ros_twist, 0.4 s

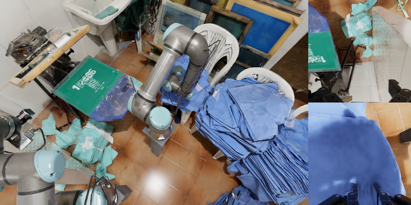R 142 -662 -241, 0 -1 -100, 15 99 -1, 30. L 372 182 431, 50 -1 -87, 1 100 -1, 88. Camera -167 22 1081, 26 -33 -91, -79 -61 0

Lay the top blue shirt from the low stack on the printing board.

right_twist: {linear: {x: 0.030, y: 0.104, z: 0.029}, angular: {x: 0.00, y: 0.00, z: -0.02}}
right_gripper: {position: 0.036}
left_twist: {linear: {x: 0.000, y: 0.000, z: 0.000}, angular: {x: 0.00, y: 0.00, z: 0.00}}
left_gripper: {position: 0.088}
